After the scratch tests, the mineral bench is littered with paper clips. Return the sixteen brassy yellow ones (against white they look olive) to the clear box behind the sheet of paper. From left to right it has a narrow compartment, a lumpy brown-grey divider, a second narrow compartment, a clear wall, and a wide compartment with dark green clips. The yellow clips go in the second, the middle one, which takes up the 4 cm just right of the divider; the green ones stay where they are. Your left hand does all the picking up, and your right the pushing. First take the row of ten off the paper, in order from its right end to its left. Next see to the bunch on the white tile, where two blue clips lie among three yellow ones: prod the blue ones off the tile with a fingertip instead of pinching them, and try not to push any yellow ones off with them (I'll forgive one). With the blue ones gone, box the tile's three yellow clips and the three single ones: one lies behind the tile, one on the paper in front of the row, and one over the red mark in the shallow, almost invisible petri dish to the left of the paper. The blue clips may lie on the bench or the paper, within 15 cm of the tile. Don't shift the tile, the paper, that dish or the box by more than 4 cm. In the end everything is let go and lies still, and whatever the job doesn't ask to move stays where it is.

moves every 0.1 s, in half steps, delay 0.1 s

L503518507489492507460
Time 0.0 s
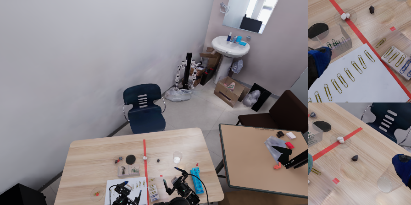C548 R518765332443522579572467561094e553734244 L461772319544546577584509447095e415732232

L508534515480486511460
L515536520478484511460
L515538522476482511460
L515538522475482509469
L515538522475482509486
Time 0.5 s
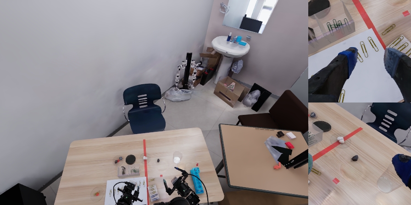C548 R518765332443522579572467561094e553734244 L462782322528565571590507458026e423742236

L515540522475482509500
L515540522475484507500
L513540522473484504500
L511540522473482504500
L513540522473482504500
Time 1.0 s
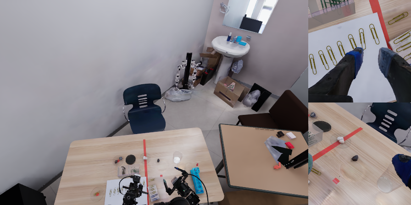C548 R518765332443522579572467561094e553734244 L465794326513582555596503473018e436752248

L513542520471482504500
L511540522471480502500e518514569
L509542521472480500500e510510574
L504522517486492502500
L506520513486492500500
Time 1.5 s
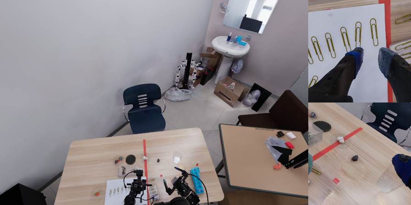C548 R518765332443522579572467561094e553734244 L468805330504594534599500490018e443756262

L509524511482488499500
L506522515484488500500e503498547
L499514510492494501500e489498533
L497510510494496501500
L501512508490494499500
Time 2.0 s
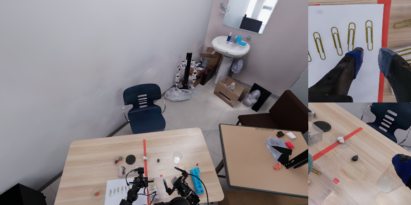C548 R518765332443522579572467561094e553734244 L470810331503597523600497498018e445756271

L500510512492494501500
L500510512492494499500
L501512510492494499500e496496528
L499510510492494499500e494494529
L499504510
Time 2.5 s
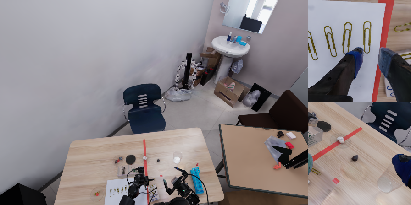C548 R518765332443522579572467561094e553734244 L471813332505599514600494505018e446756275

L495502507
L497498506
L497496508
L499496508
L499496508
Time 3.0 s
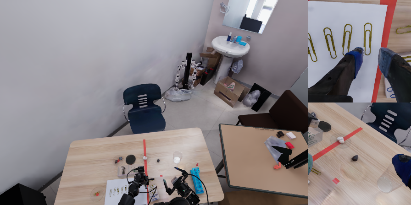C548 R518765332443522579572467561094e553734244 L471814333504599513600495505018e446755277

L497498504
hold
hold
L496516501
L492534501
L495532495
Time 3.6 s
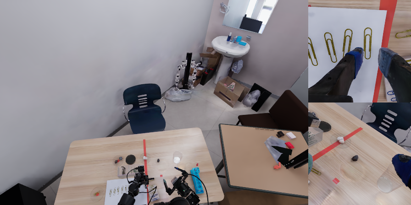C548 R518765332443522579572467561094e553734244 L470816334504599514600495504018e446755278

L496520497
L502514498
L502512500
L500508500498498500488e493498507
L500504498498498500488e491498505
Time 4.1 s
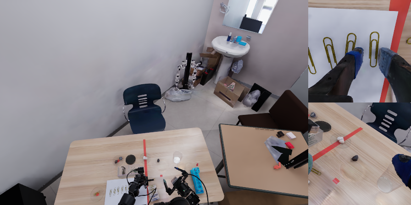C548 R518765332443522579572467561094e553734244 L470820334503599514600496505015e447755278

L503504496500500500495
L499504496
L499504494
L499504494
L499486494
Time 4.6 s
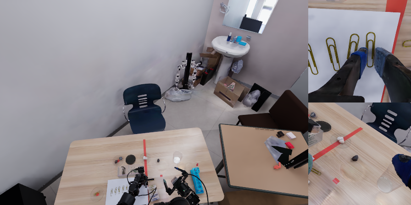C548 R518765332443522579572467561094e553734244 L470820334504599515600496505008e446755279

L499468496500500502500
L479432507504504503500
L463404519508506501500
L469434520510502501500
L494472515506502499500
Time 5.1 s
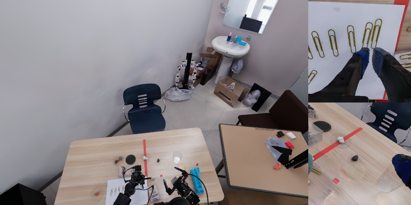C548 R518765332443522579572467561094e553734244 L465808334502599514600498504004e440755278

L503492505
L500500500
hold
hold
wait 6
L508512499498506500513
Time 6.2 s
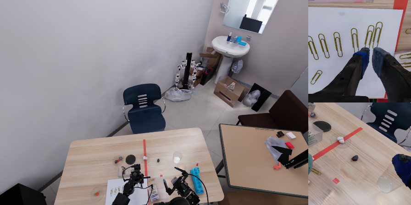C548 R518765332443522579572467561094e553734244 L464807334502599515600497503004e439755278

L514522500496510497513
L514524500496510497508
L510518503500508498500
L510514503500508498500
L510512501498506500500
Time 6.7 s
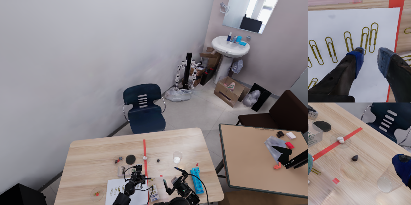C548 R518765332443522579572467561094e553734244 L466811334505599513600495496016e440755279

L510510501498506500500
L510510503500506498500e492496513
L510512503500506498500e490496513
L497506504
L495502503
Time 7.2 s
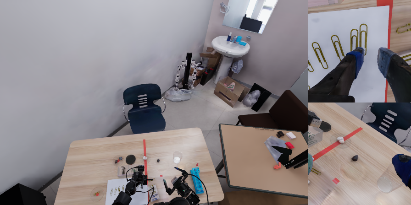C548 R518765332443522579572467561094e553734244 L470814334509599512599492491016e440754280

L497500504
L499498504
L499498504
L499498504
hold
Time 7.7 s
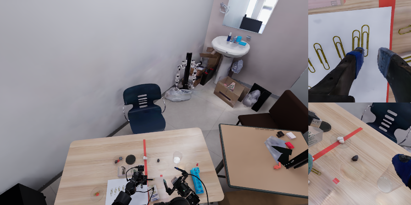C548 R518765332443522579572467561094e553734244 L469814334508599512599493491016e440754280

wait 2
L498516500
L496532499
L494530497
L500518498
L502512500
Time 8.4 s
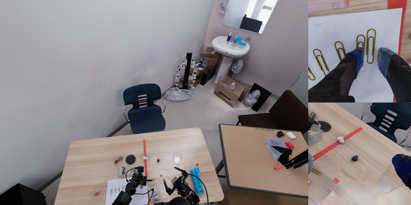C548 R518765332443522579572467561094e553734244 L468819334507599512599494490016e440754281

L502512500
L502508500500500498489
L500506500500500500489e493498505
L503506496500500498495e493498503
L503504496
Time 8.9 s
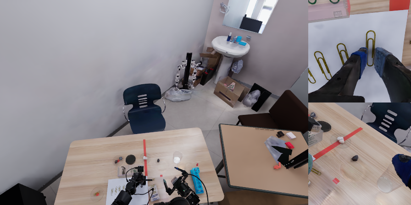C548 R518765332443522579572467561094e553734244 L468820335507599513599494491008e440754282

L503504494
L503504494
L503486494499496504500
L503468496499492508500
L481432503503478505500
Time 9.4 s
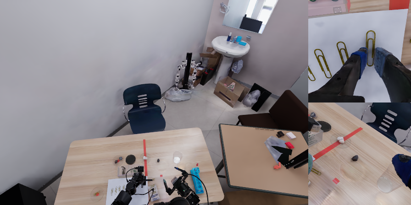C548 R518765332443522579572467561094e553734244 L468819334505599512600496493008e440754282

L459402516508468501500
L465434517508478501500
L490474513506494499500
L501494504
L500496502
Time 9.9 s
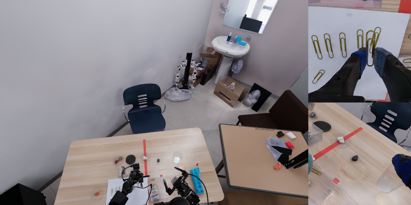C548 R518765332443522579572467561094e553734244 L462807336501599515600498507007e435753281

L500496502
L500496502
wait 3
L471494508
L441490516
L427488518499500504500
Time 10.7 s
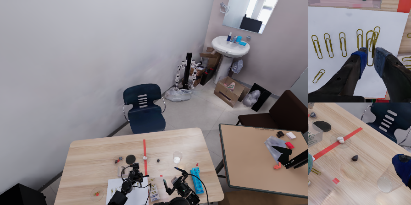C548 R518765332443522579572467561094e553734244 L460806336502599515600497507008e433753281

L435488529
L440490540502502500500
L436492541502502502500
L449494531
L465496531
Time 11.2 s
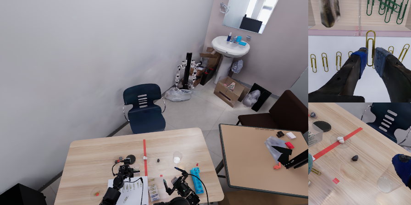C548 R518765332443522579572467561094e553734244 L445804343502599515600497505008e427750284

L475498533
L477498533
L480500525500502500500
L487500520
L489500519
